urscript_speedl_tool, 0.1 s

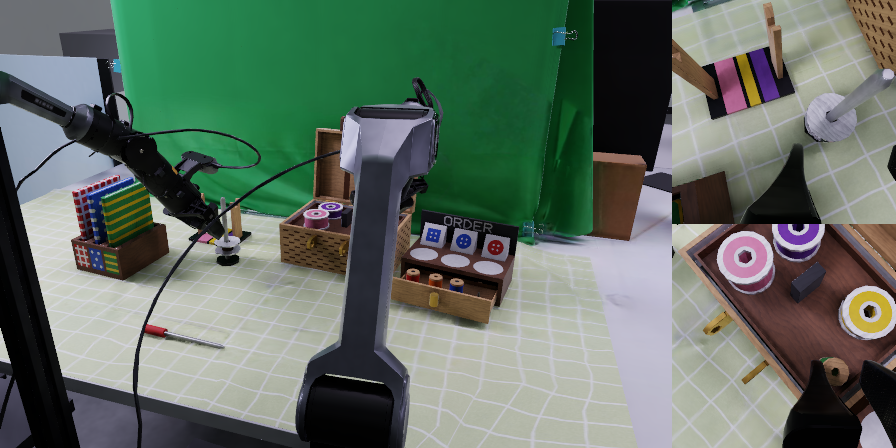R 78 376 910, -20 88 44, 90 -1 43, 32. L -245 400 929, 37 82 43, 75 1 -66, 65. Camera 490, 0 39 92, 100 0 0

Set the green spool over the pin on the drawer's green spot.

speedl(in_tool([-0.005, -0.001, -0.010, 0.00, 0.00, 0.00]), a=5) # right
rq_move(171) # right
speedl(in_tool([0.000, 0.000, 0.000, 0.00, 0.00, 0.00]), a=5) # left
rq_move(88) # left
